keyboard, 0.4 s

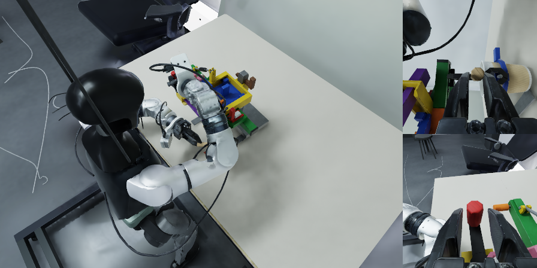R -83 578 569, -45 39 80, 87 0 49, 28. L -8 711 402, 75 -1 -66, 1 100 -1, 15. Camera 824, 0 85 52, 100 0 0

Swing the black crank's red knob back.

L> d1 r1 w1 l1 x5
